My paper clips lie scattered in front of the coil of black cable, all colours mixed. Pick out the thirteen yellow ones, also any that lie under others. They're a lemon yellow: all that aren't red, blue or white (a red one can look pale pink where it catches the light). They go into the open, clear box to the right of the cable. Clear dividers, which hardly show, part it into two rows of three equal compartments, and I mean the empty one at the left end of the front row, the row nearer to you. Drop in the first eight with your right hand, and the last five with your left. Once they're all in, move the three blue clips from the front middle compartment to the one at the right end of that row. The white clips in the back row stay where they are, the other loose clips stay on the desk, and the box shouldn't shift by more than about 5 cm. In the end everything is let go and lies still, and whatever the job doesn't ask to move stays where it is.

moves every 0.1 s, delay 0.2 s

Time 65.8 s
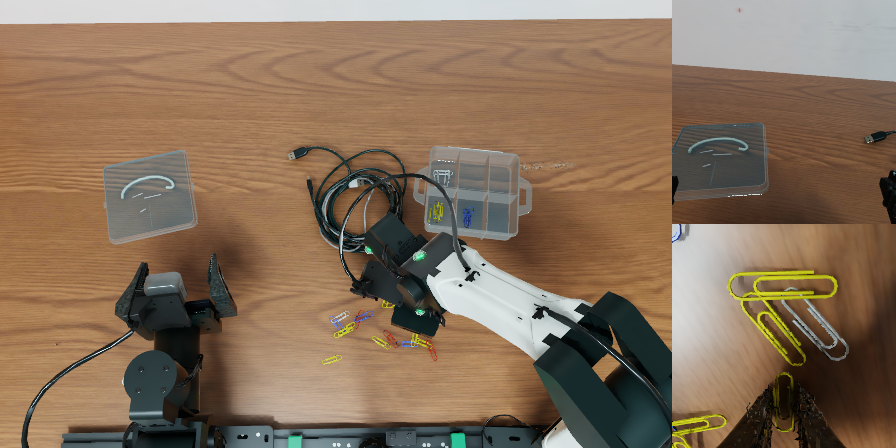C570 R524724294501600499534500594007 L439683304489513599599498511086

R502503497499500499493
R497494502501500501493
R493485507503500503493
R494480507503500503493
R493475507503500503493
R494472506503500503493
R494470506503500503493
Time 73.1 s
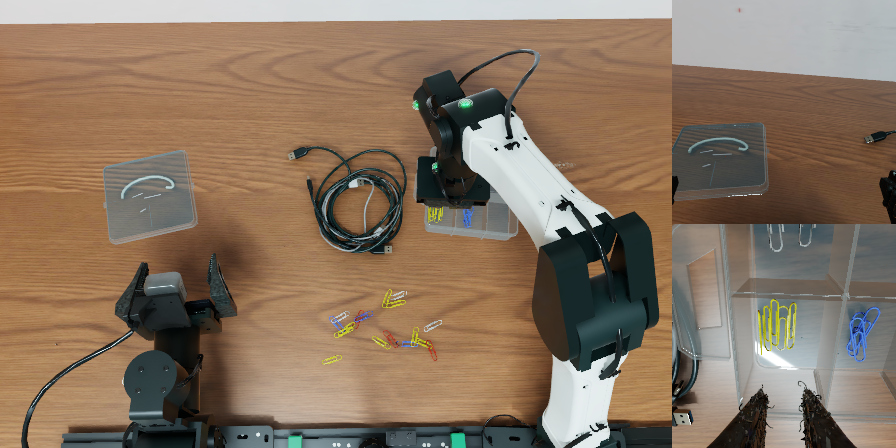C570 R534709331500600497600500497012 L439683304489513599599498511086

R476489465504477502506
R477491464503478502500
R476491464503478502500
R475493464503478502500
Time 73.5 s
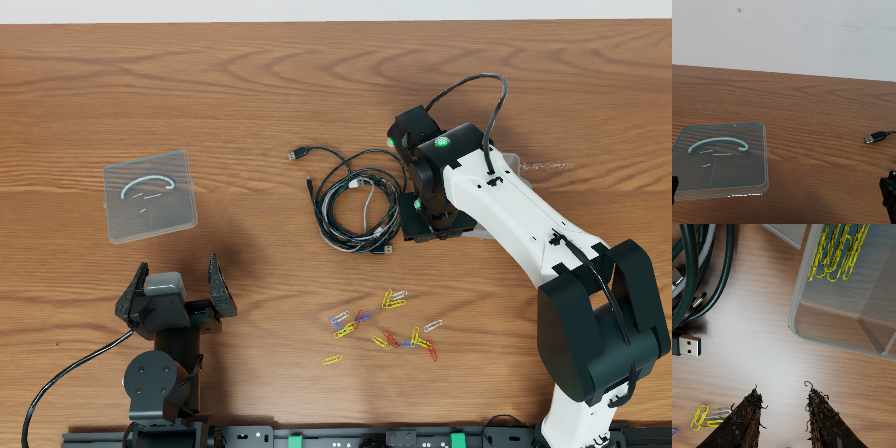C570 R527709319501600497598500518017 L439683304489513599599498511086

R476494465503479502500
R477496465503478502500
R477498464503478502500
R478498466503479502500
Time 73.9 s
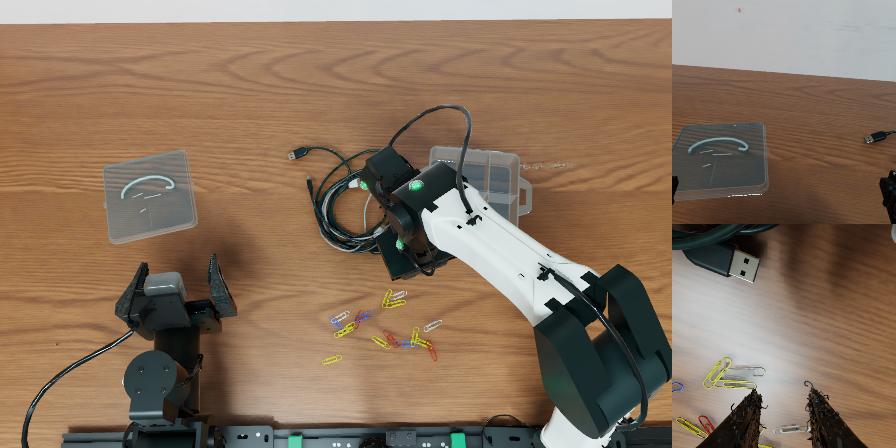C570 R521711307501600496593500537017 L439683304489513599599498511086

R478500466503478502500
R480502468503479502500
R482501470502480502500
R487497480502485502500
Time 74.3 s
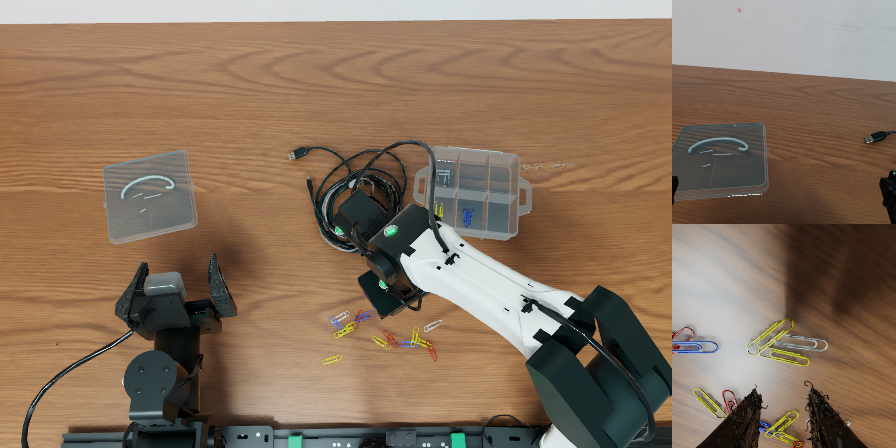C570 R515715296502600496584500554017 L439683304489513599599498511086

R488496485503485503500
R488497487503485503500
R489498486502484502500
R490497488502485502500
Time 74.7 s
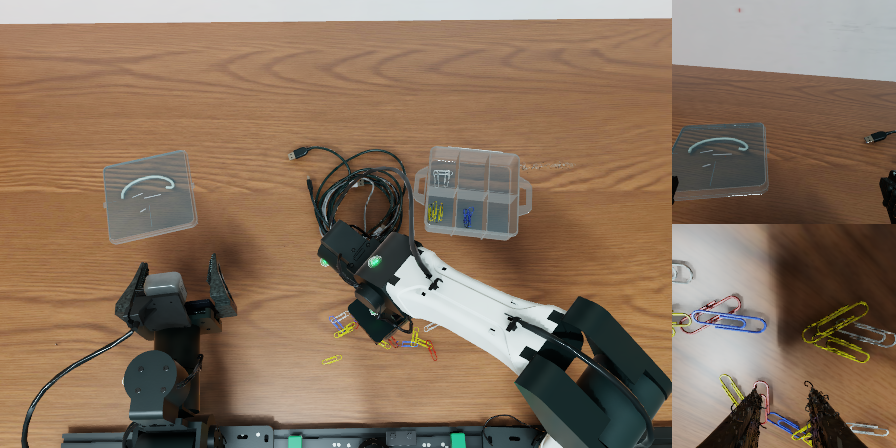C570 R511718289503600496576500565017 L439683304489513599599498511086

R491497489502487502500
R493496492502489502500
R493496493502488502500
R493497493502486502500
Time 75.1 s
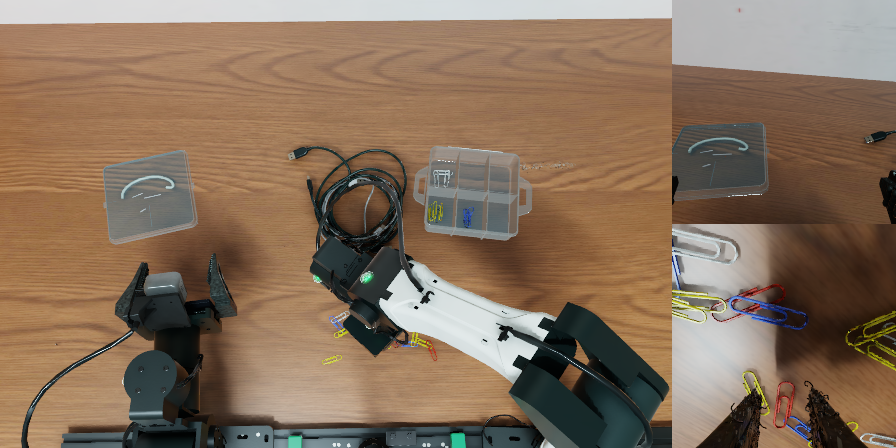C570 R510720286503600496569501573017 L439683304489513599599498511086

R492498491502483502500
R493499491501482501500
R494497493501485501500
R495496495501489501500
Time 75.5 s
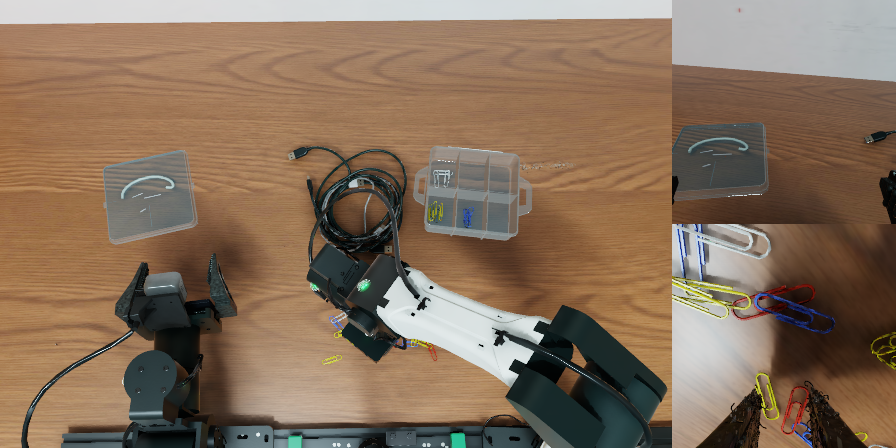C570 R509721284502600497561501579017 L439683304489513599599498511086

R496496496501492501500
R496496497501494501500
R496496497501495501500
R496497498501496501500
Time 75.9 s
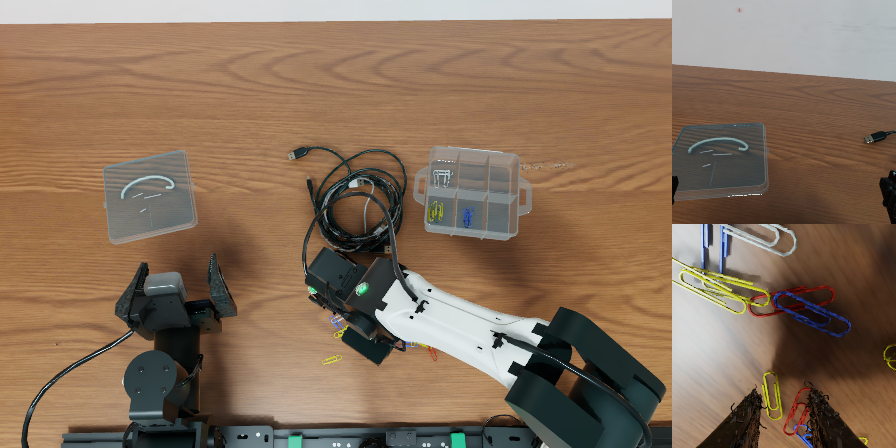C570 R508721283502600497556501583017 L439683304489513599599498511086

R497497499
R498497500
R499497501
R499497501
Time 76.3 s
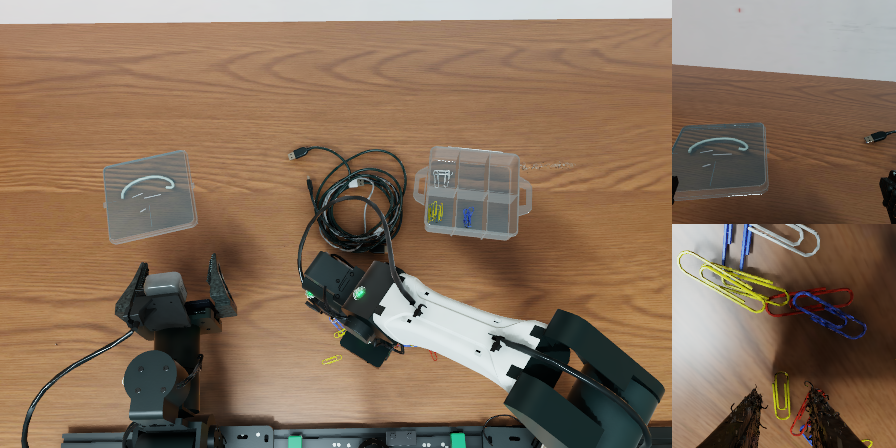C570 R508721282502600497552501585017 L439683304489513599599498511086

R499497501
R499497501
R499498501
hold
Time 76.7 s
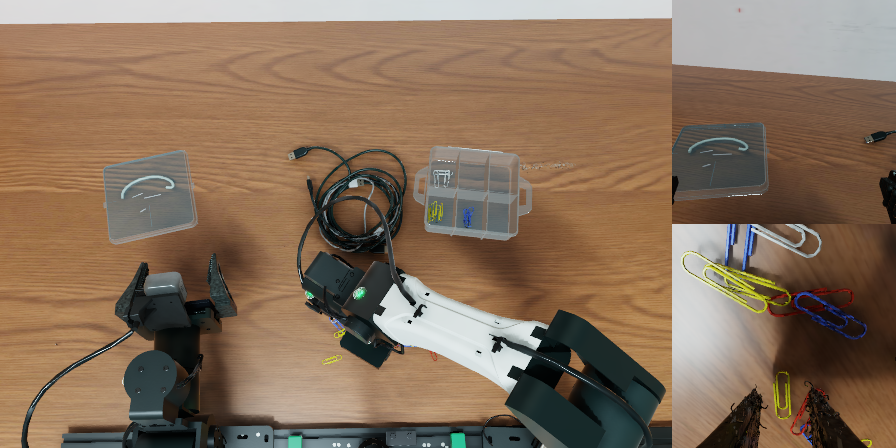C570 R507720282502600497552501585017 L439683304489513599599498511086

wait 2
R499503500500501500495
R498507500500501500495
R499508499
R502511498
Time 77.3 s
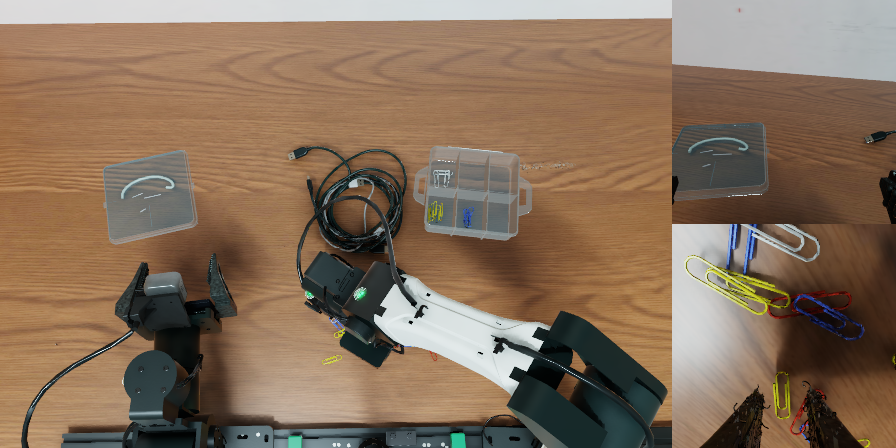C570 R507720283501600498552501586014 L439683304489513599599498511086

R504514497
R505515497
R505516497498501497500
R506515496498501497500
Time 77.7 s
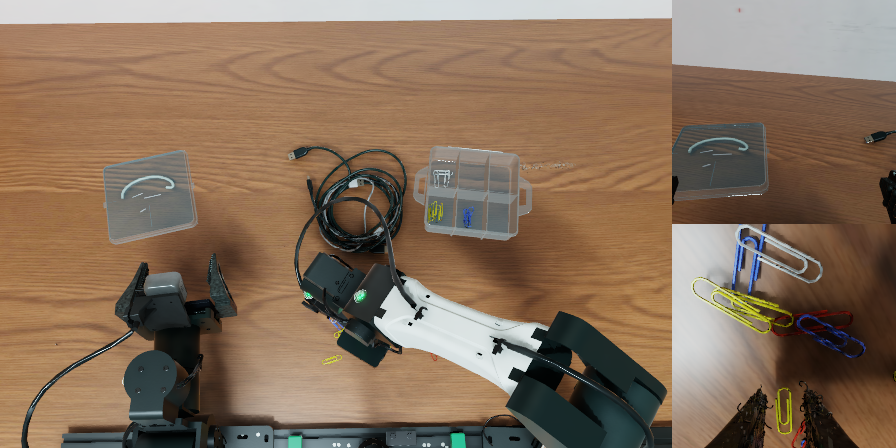C570 R505721283499600500551501586013 L439683304489513599599498511086

R506514496498501496500
R506512496497501496500
R505511497497501496500
R506511497497502496500
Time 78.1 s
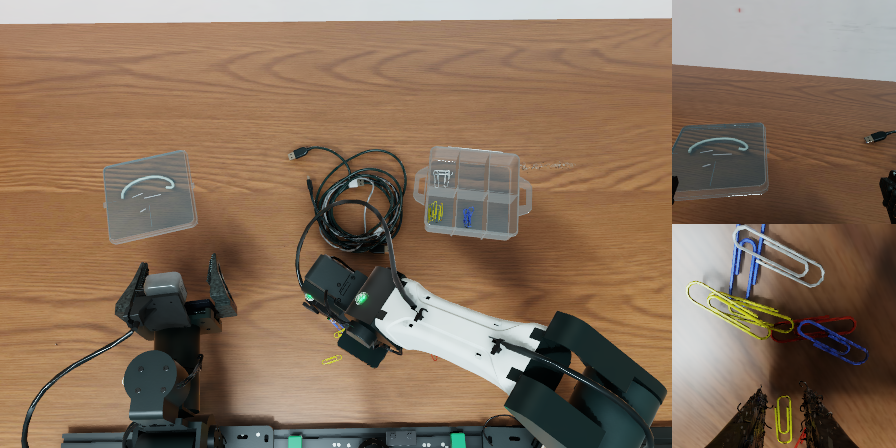C570 R505722283498600500551501586013 L439683304489513599599498511086

R505511497497502496500
R505509497498501497500
R503505498
R502503499
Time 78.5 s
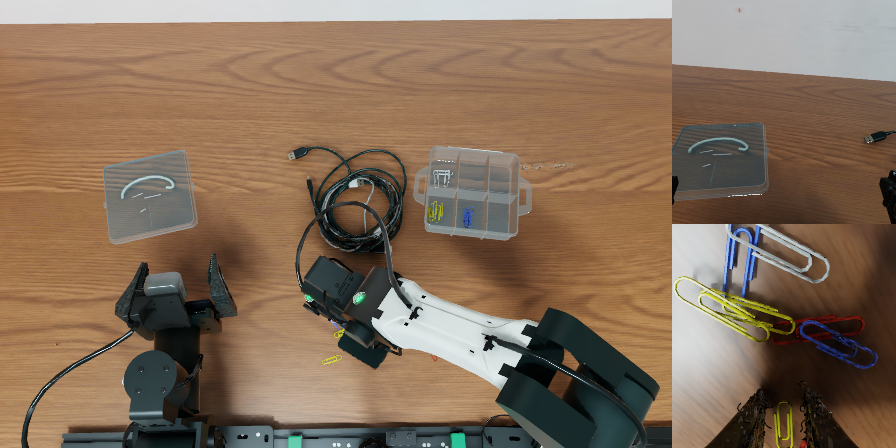C570 R506724283500600499551501586013 L439683304489513599599498511086

R502503499
R502502499
R502503499
R502503499499501499487
R502503499499501499487
R502503498499501499493
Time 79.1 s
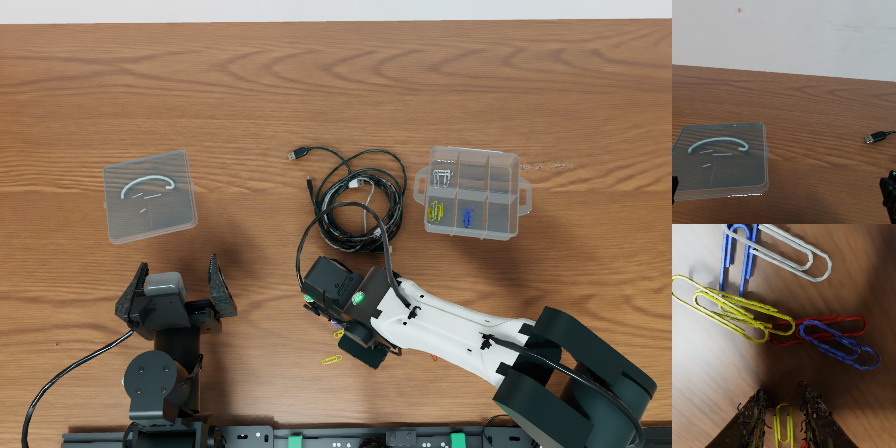C570 R506724283501600499552501586010 L439683304489513599599498511086

R502502498499501499493
R502503498499500499493
R496493502501500502493
R490484506502500504493
R491479505502500504493
R491475506502500504493
R492472505502500503493
R493470504502500504493
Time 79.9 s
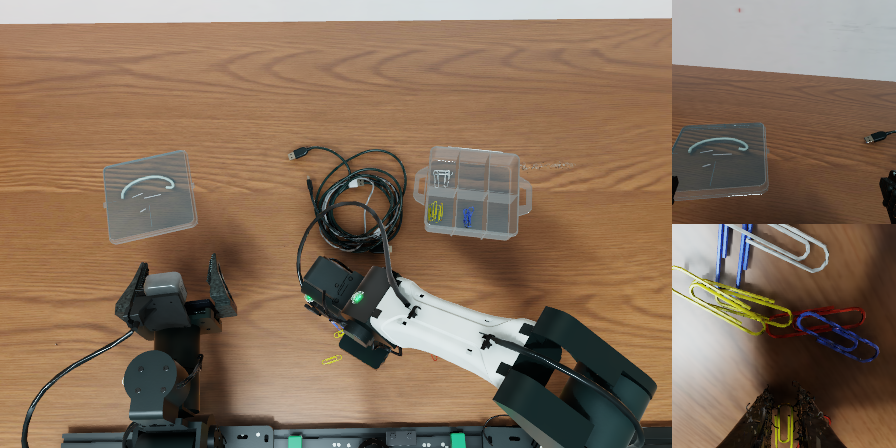C570 R507724282502600498552500585007 L439683304489513599599498511086

R492474505503500505493
R492479505503500505493
R490482506503500505493
R489482507503500506493
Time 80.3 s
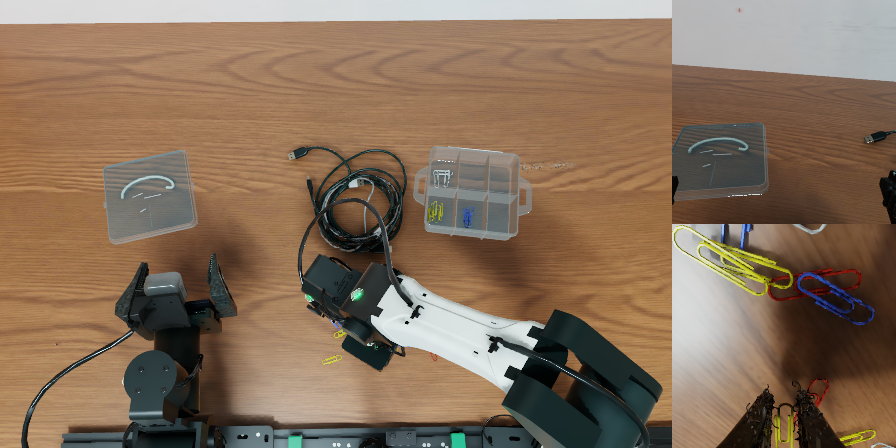C570 R509721281506600496552501585007 L439683304489513599599498511086

R488483507503500506493
R488483507503500506493
R489483508504500506493
R489483508504500506493
R491485506503500505493
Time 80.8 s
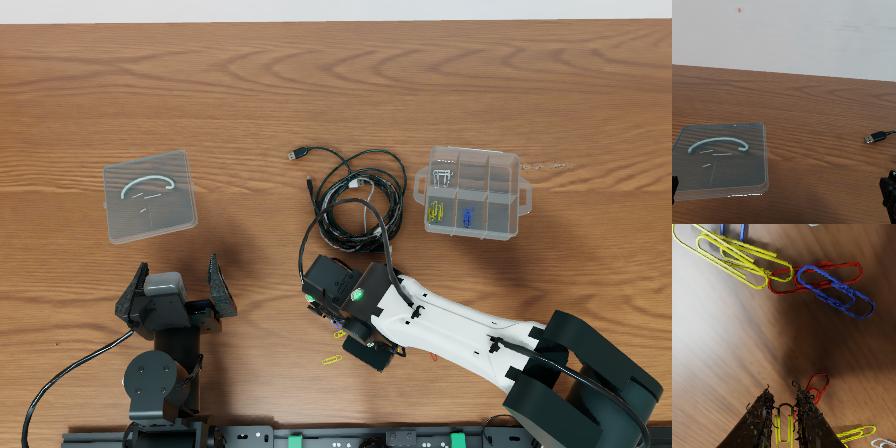C570 R509720281506600496552501585007 L439683304489513599599498511086

R494490504502500503493
R498496501
hold
hold
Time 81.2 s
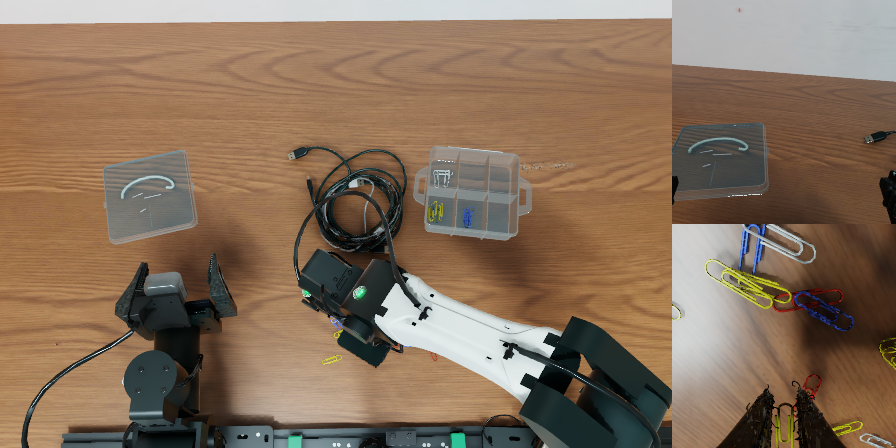C570 R506716283501600499552500585007 L439683304489513599599498511086

hold
R503495506500509500493
R506491512500517500493
R510486524500522501493
R515483534500525501493
R514486530501520501493
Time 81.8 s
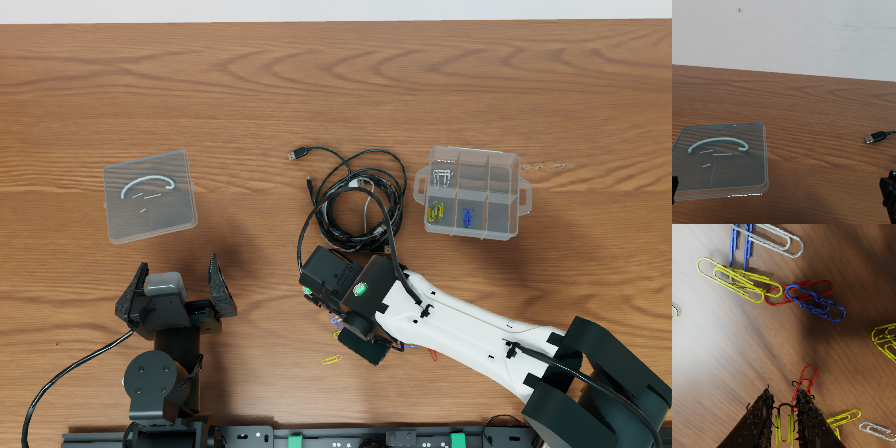C570 R508715284502600498559500581007 L439683304489513599599498511086

R514489531501518501493
R517491532500518500493
R517493533500518500493
R518497534499518499493
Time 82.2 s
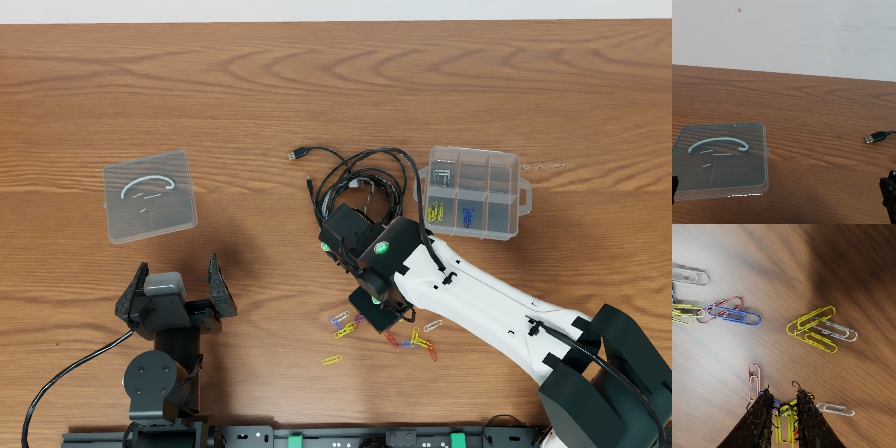C570 R512710293501600499573500568007 L439683304489513599599498511086

R520501534497519498493
R519505533497518498493
R520507534497518498493
R520508534496519498493
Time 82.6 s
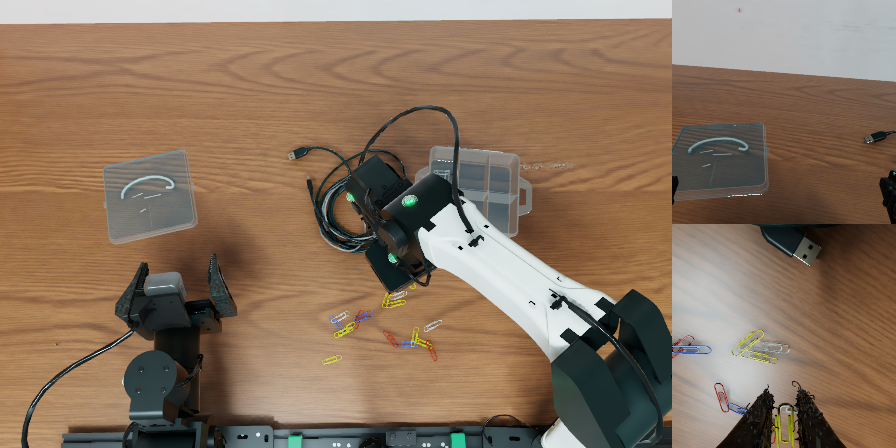C570 R518704306499600501586500550007 L439683304489513599599498511086

R519509533497518498493
R520511533497518498493
R521512534496519498493
R520512532496518498493
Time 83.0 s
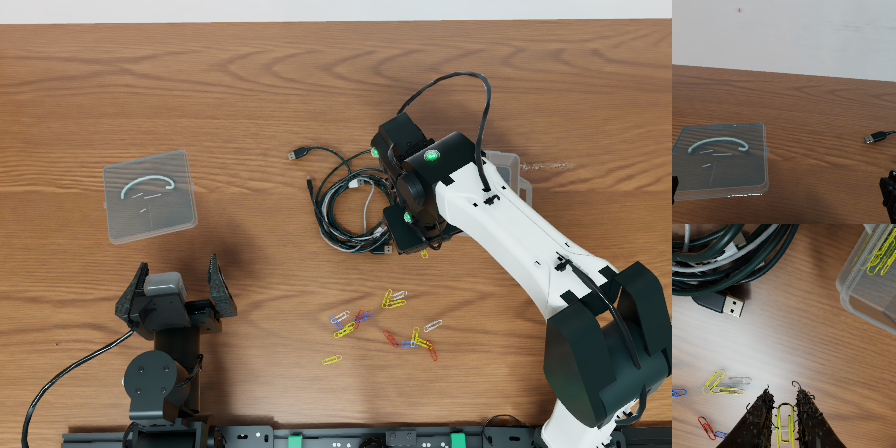C570 R523703316500600501594500535007 L439683304489513599599498511086

R521516533496520499493
R520519531496521499493
R516519524496518499493
R514524516496520499493
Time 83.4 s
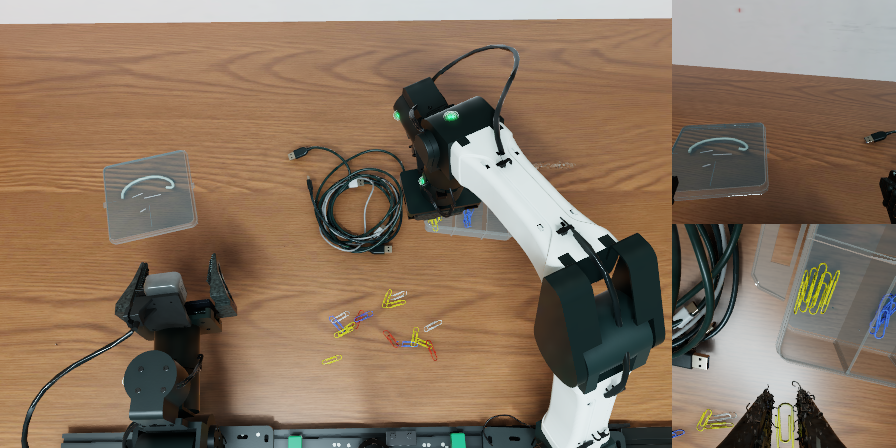C570 R530703329500600500599500514007 L439683304489513599599498511086

R511526512496521499493
R509525509496519499493
R506526507497513499493
R503525505498507500493
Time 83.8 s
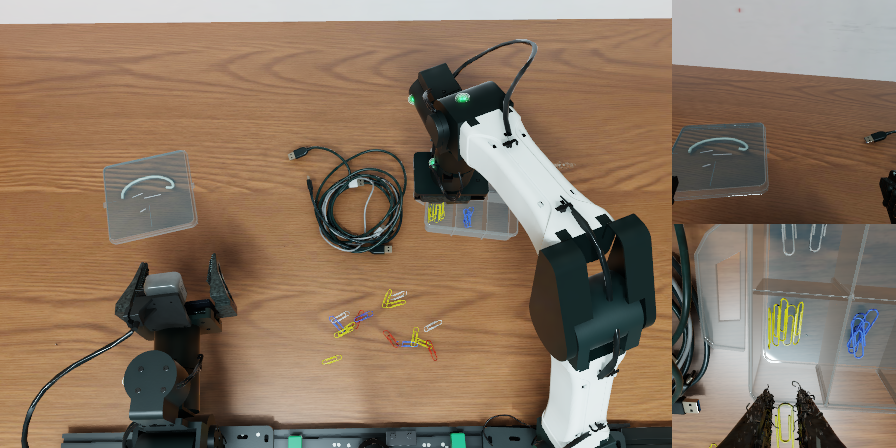C570 R534706334501600498600499496007 L439683304489513599599498511086

R503525503498504500493
R505527498496503499493
R506530495494502498493
R506532494494502498493
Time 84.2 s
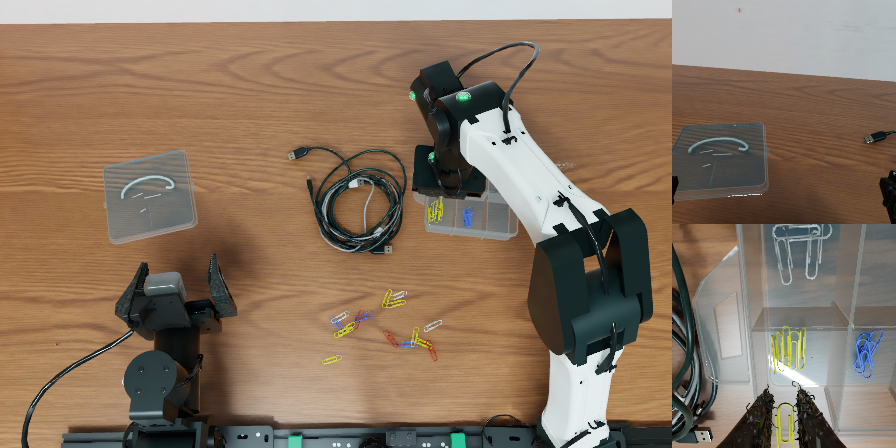C570 R533708337499600502599501489007 L439683304489513599599498511086

R506533495494502498493
R507531493494502498493
R507529492494502498493
R507527491493502498514
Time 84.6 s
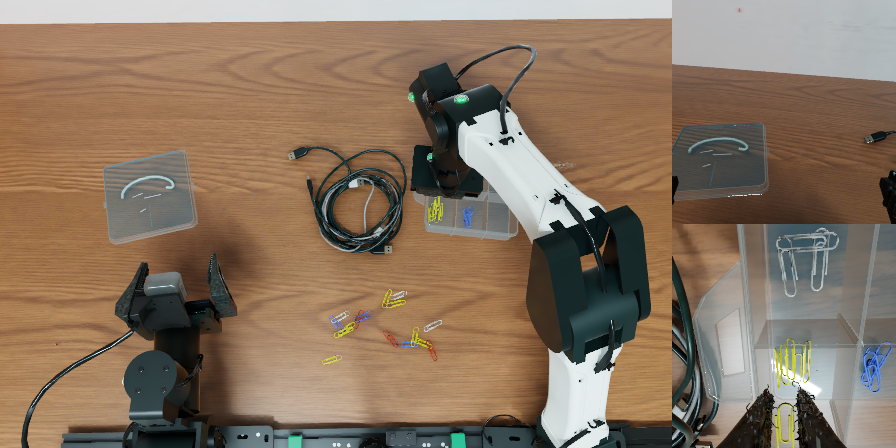C570 R533710338499600503599502488007 L439683304489513599599498511086

R507525491493501498505
R507524492493501498500
R507524492494501498500
R507524492494501498500
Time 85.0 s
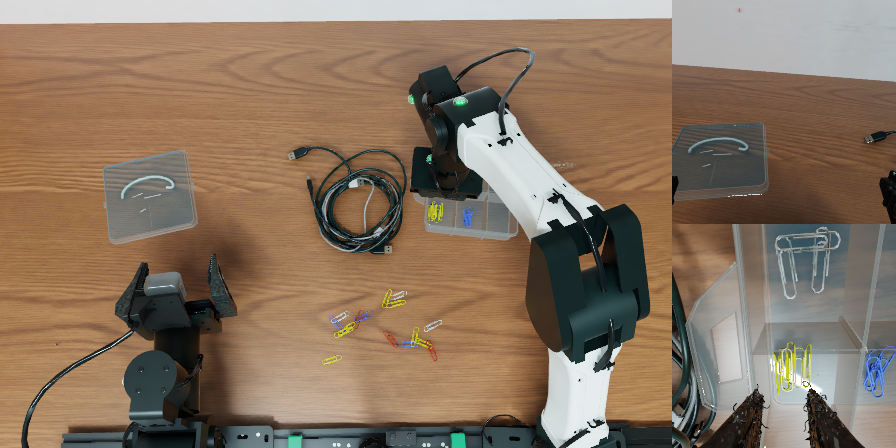C570 R533711338499600503599502488014 L439683304489513599599498511086

R506519493495501498500
R504511496497501499500
R502503499
hold
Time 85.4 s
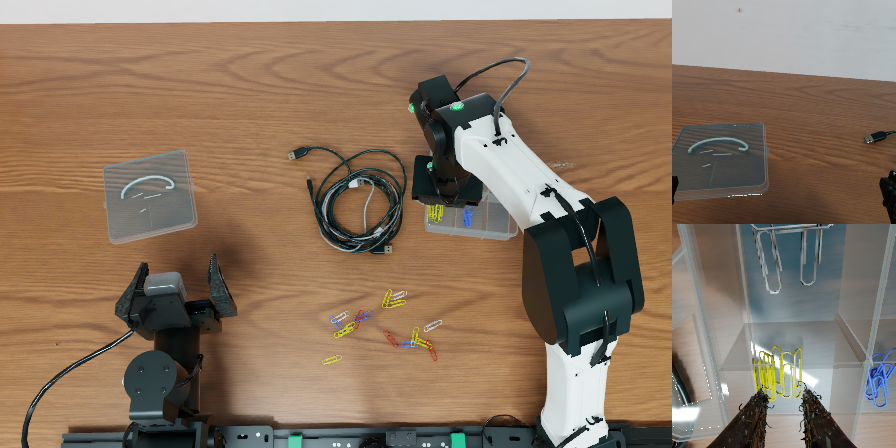C570 R534717336500600498599499487012 L439683304489513599599498511086

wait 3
R498493504502500501500
R497487508504500502500
R497478508504500502500
R496469508504500502500
R496460510505500502500
R495456511506500503500
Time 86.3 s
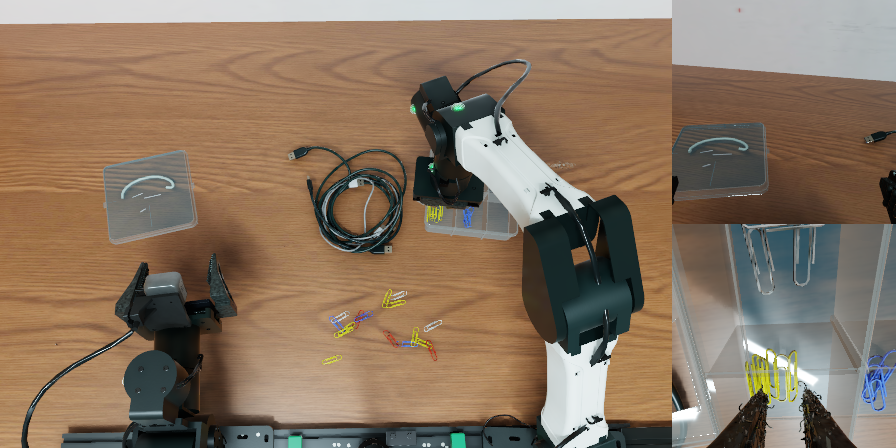C570 R535717336501600497599499487012 L439683304489513599599498511086

R491462506507492503500
R488467500507484503500
R482471488506477503500
R477474478505473502500
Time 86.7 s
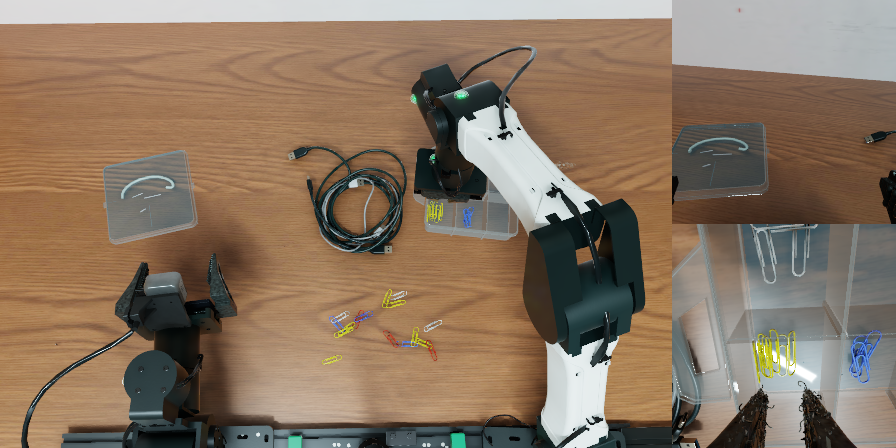C570 R535711336501600497599499487012 L439683304489513599599498511086

R470480467503470502506
R467485462502469501506
R476487475503477502500
R477488476504478502500
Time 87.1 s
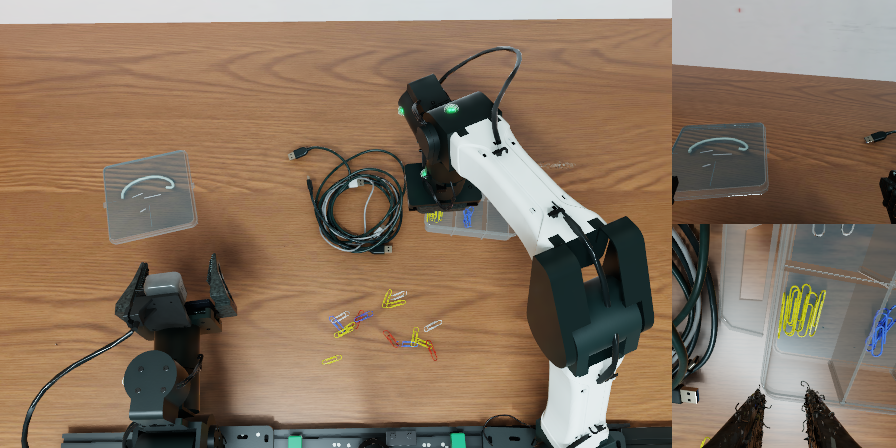C570 R529708329501600498599499511015 L439683304489513599599498511086

R476488473504476502500
R480488477503480502500
R476488475503478502500
R475490472503477502500
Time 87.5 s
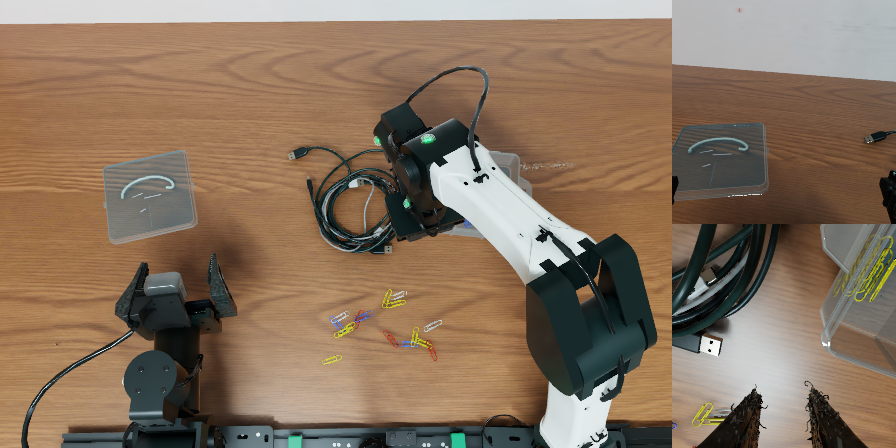C570 R524708322501600497596500528017 L439683304489513599599498511086

R479490477503481502500
R477490475504479503500
R476491472504477503500
R481490476503481502500
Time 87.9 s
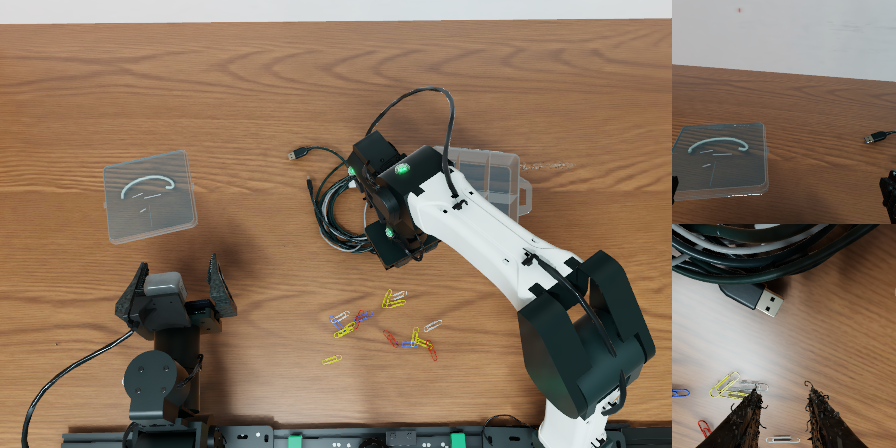C570 R518709313502600496588500547017 L439683304489513599599498511086

R478491475503479502500
R476494472503477503500
R481493477503481502500
R479493474502479502500
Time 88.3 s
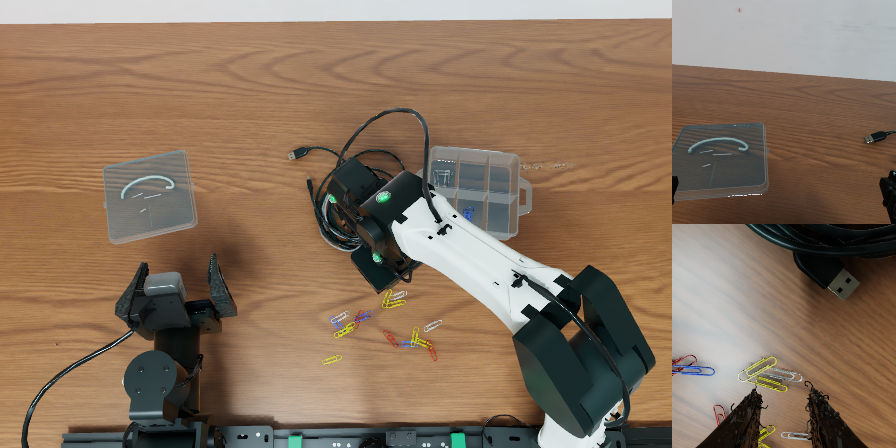C570 R513710306502600497579500561017 L439683304489513599599498511086

R477494472503477503500
R481493477503481503500
R480495474502479503500
R477496473502478503500
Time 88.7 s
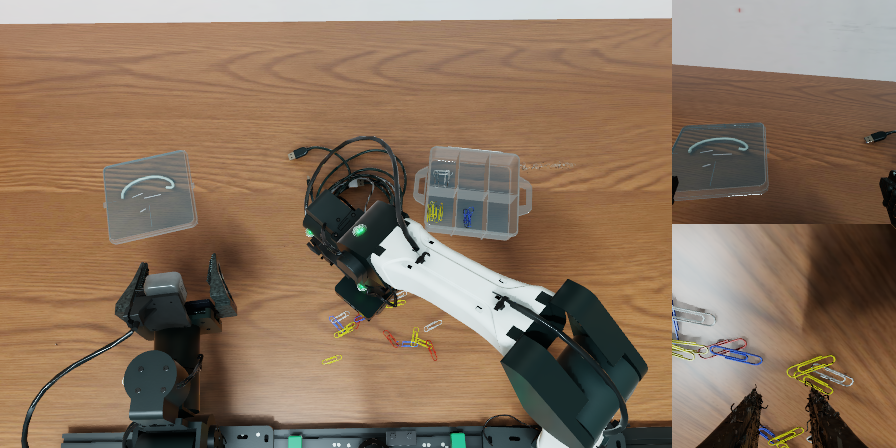C570 R506713296503600497564501577017 L439683304489513599599498511086

R481495477502481502500
R480498474502479502500
R481501475502479502500
R484501477501481502500
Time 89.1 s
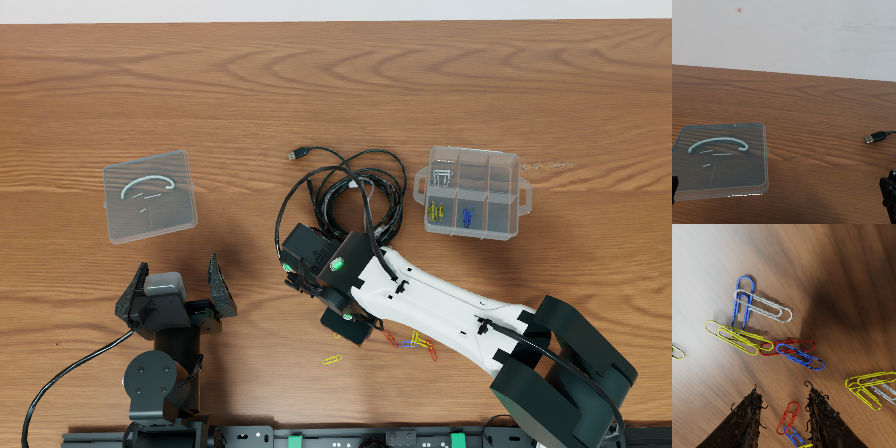C570 R500714289502600498549501587017 L439683304489513599599498511086

R485502479501481501500
R487504482501481501500
R487505481501480500500
R492505485500485499500
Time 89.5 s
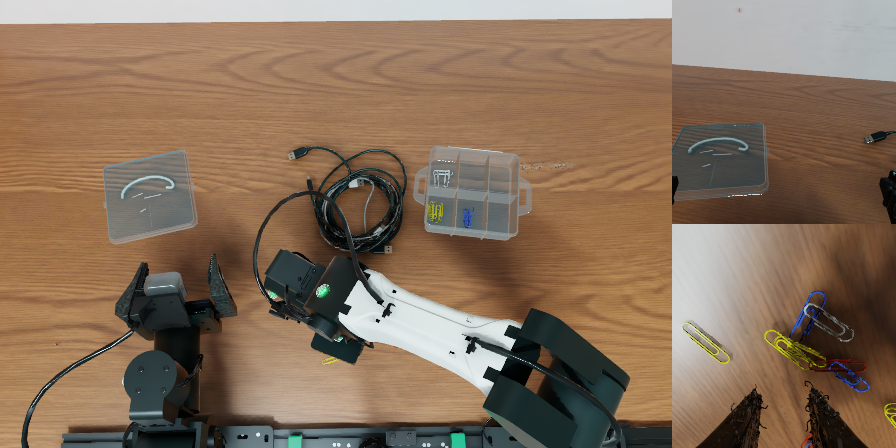C570 R496715283501600499534501594017 L439683304489513599599498511086

R494505488500485499500
R494505489500485499500
R493506488500484499500
R493506488500484499500
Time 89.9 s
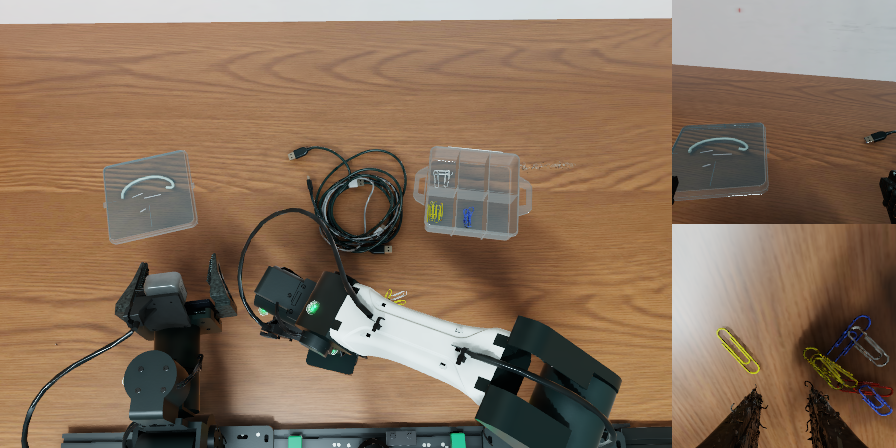C570 R493717280501600499523501597017 L439683304489513599599498511086

R495504491500487499500
R495504491500484499500
R494505490500480499500
R494505490500479500500
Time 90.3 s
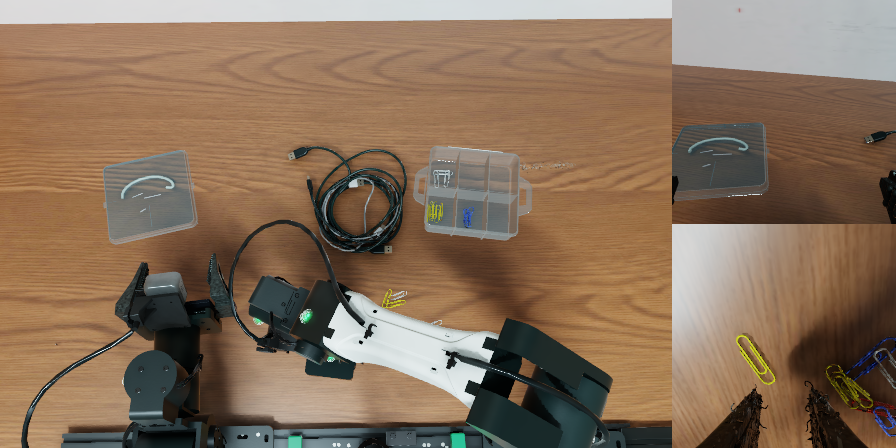C570 R492718277501600499511501599017 L439683304489513599599498511086

R495503492500484500500
R497501494500489500500
R498500494500492499500
R498500494500494500500
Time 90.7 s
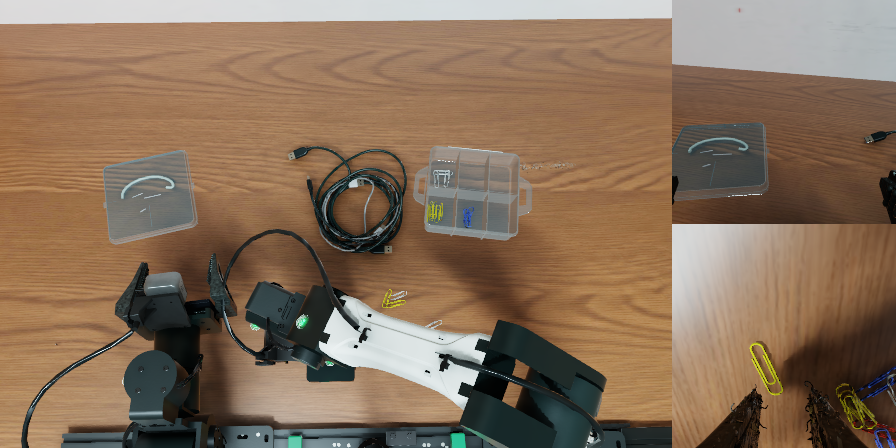C570 R491720276502600499498501600017 L439683304489513599599498511086

R497500494500495500500
R498501494500495499500
R498500495500496500500
R499500498
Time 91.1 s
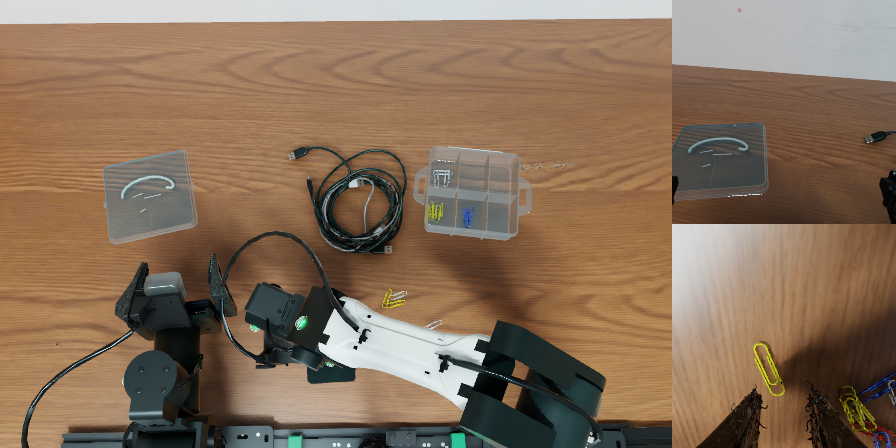C570 R491720276502600499494501600017 L439683304489513599599498511086

hold
hold
hold
R499503498
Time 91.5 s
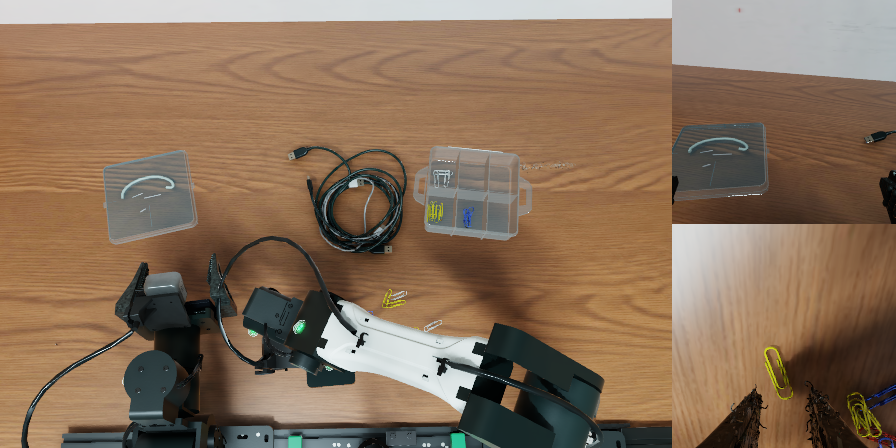C570 R490720275502600499491502600017 L439683304489513599599498511086

R499507497
R499508496
R501510498
R501510499
R501508500
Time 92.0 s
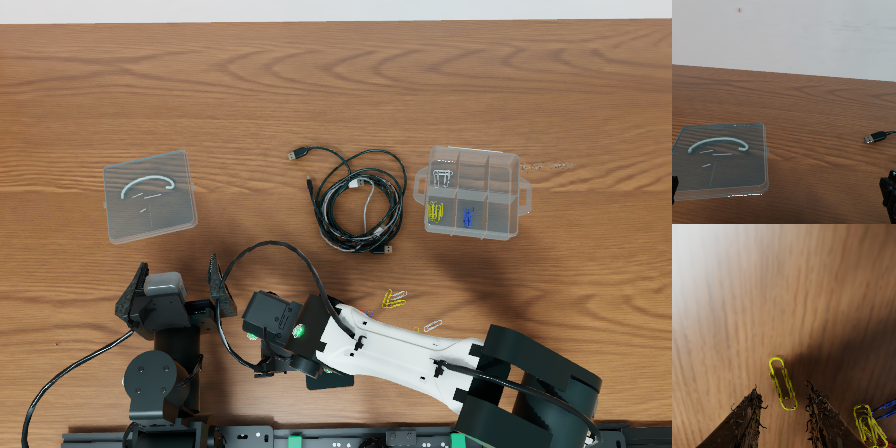C570 R490721274501600499490501600017 L439683304489513599599498511086

R502507500
R501507500
R501506500
R502504500
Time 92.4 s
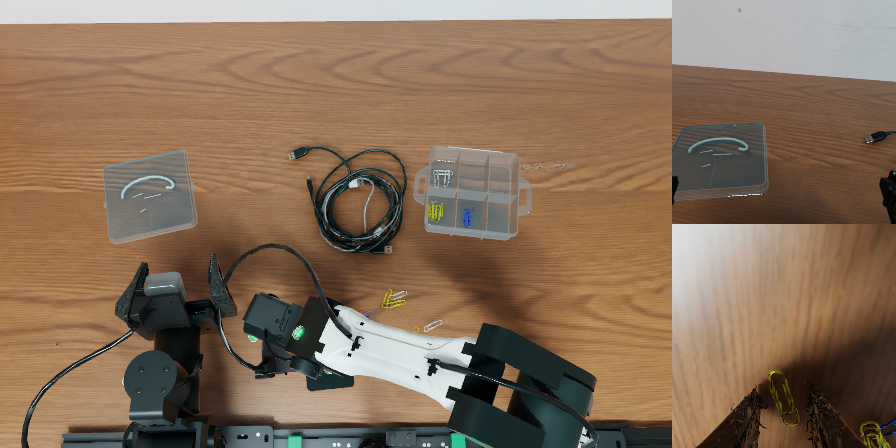C570 R490724274501600499490501600017 L439683304489513599599498511086

R501503500
R501503500
R501503500
R501503500
R501503500
R501503500
R501503500
R501503500
R501503500
R501503500
R501503500500502499482
R501503500500501499482
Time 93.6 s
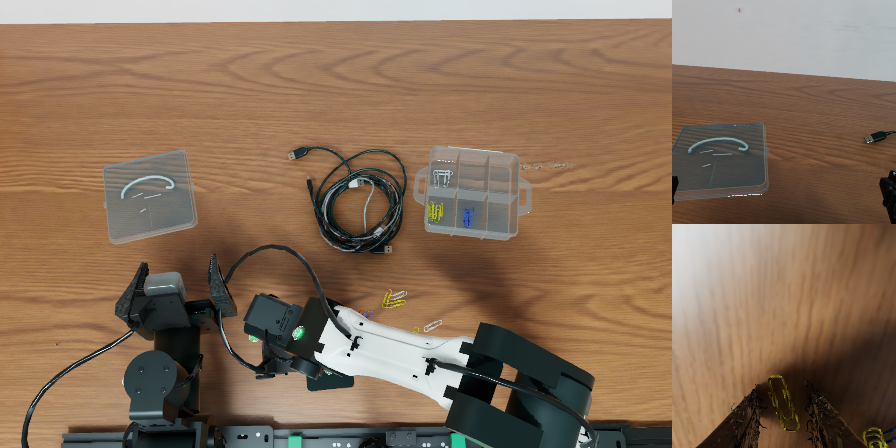C570 R490724274501600499490501600017 L439683304489513599599498511086

R501503499500501499494
R501503499500502499493
R502502499500501499493
R495493502501501502493
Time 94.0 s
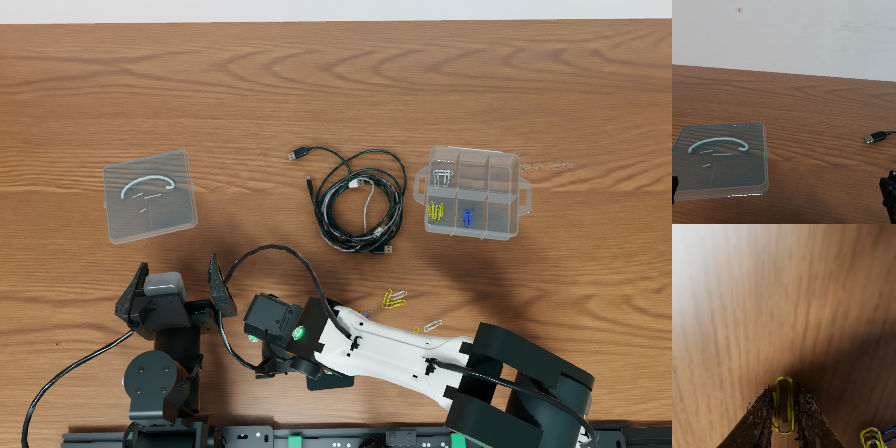C570 R490724274501600499490501600007 L439683304489513599599498511086

R489483505502501504493
R490479504502501504493
R490474504502500504493
R493472503501500503493
